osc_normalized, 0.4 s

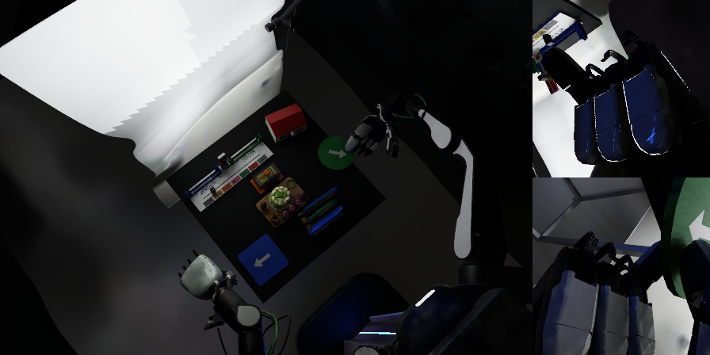R 411 -276 6, 46 89 0, -1 1 100, 6, tips 40 87 64, 43 55 69, 23 74 5, 38 72 -9, 49 71 -26. L 380 275 160, 19 -61 -77, 96 29 0, 11, tips 34 -91 72, 34 -53 73, 17 -76 7, 31 -76 -4, 42 -79 -24. Camera 215 248 1392, 21 -19 -96, -68 -74 0

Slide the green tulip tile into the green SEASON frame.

[-0.009, 0.104, 0.255, 0.090, 0.256, -0.111, 1.00, 0.000, 0.000, 0.000, 0.000, 0.000, 0.000, 0.000, 0.000, 0.000, 0.000, 0.000, 0.000, 0.000, 0.000, 0.000, 0.000, 0.000, 0.000, 0.000, 0.000, 0.000, 0.69, 0.000, 0.000, 0.000, 0.000, 0.000, 0.000, 0.000, 0.000, 0.000, 0.000, 0.000, 0.000, 0.000, 0.000, 0.000]
